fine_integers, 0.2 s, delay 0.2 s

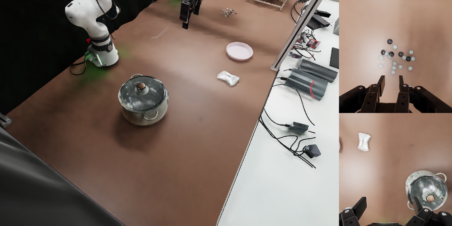R 580 -527 464, -6 7 -100, 4 -100 -7, 88. L 451 493 141, 1 0 -100, 2 -100 0, 31. Camera 857 -1143 855, -28 47 -84, 85 52 0
58001,-52723,46390,-30661,-695,866,8840,45105,49281,14075,31402,382,120,3138

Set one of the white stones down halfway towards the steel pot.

58001,-52723,46390,-30661,-695,866,8840,44810,50797,7907,31442,328,211,3090
